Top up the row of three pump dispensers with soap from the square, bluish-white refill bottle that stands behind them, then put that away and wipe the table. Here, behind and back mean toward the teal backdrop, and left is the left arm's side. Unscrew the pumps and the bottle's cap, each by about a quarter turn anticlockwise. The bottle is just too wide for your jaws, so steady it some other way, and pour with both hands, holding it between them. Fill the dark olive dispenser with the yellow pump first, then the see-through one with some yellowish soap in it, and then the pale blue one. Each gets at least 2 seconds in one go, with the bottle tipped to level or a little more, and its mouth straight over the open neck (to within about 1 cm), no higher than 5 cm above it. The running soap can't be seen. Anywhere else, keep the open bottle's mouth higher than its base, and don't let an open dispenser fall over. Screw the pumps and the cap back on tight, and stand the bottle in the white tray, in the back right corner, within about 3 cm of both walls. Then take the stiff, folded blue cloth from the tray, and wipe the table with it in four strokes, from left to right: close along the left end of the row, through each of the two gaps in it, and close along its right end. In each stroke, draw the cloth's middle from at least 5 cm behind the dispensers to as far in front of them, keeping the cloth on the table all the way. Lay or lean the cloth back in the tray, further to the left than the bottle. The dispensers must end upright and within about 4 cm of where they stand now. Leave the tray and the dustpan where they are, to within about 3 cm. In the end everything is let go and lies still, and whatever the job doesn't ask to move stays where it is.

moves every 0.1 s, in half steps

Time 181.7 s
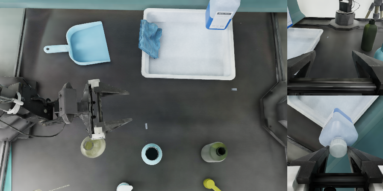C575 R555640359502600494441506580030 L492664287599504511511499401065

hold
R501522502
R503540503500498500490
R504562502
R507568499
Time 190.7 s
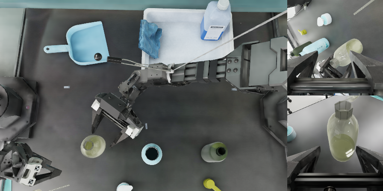C575 R466687266448540424418501557062 L445665246563575480434565537056

R497490505 L466526445540518508500
R497490503 L461528449539520507500
R498494504 L461530452539522507500
R500494500 L458534455541522506495
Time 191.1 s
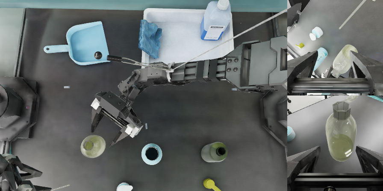C575 R466687266448539424418501557062 L437670238557581491438550560055

R500494500 L457536457539520504495
R499494498 L454538460539522504500
R500496500 L455538464539522504500
R499494498 L455540470540522501500
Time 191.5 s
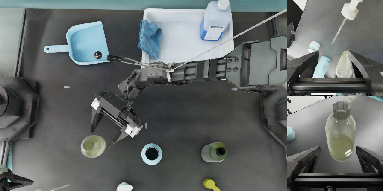C575 R466687267448539424418501557062 L429677232555584503447532578051

R500496500 L456540471540520501500
R500494500 L471526480526514500500
L474526487523512499500
L474526487523512499500
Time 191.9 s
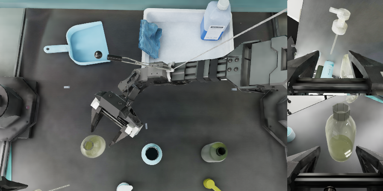C575 R466686267448539424418500557062 L423683229555583511455518587051

L471526487526512500500
L481516492517508499500
L485514494514506499500
L488514495514506499500
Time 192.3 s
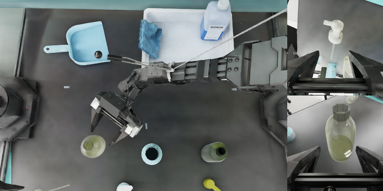C575 R466686267448539424418500557062 L420686227556581516460509591051

L488514495513508500500
L486512496513508500500
L489512496512506498500
L488510495512506498500
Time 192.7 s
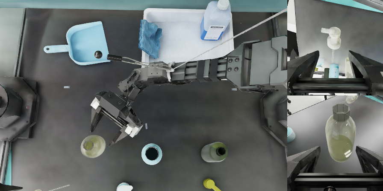C575 R466686267448539424418500557062 L418688227557580519464503593051

L489510496512506498500
L493508498510502500500
L496504498
hold
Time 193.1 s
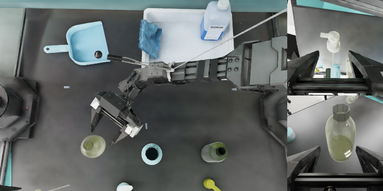C575 R466686267448539424418500557062 L416690226557580521466500594051

hold
hold
hold
hold
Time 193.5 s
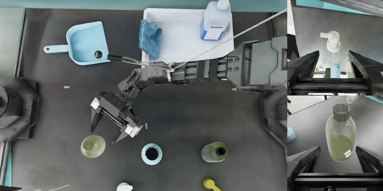C575 R466686267448539424418500557062 L416690226557579522466499594051

hold
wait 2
L513512503500502497500
L519524505501502494500
L523528509
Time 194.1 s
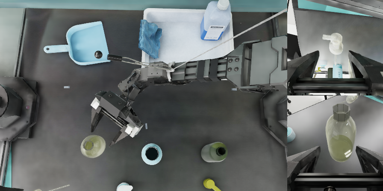C575 R466686267448539424418500557062 L418692225559578520468500595051

L524528517503500495500
L524526519
L522522518
L520520518502498496500
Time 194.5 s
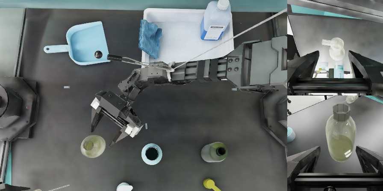C575 R466686267448539424418500557062 L420695226560577520469500595051

L518518516
L513514515
L514514517
L515514519
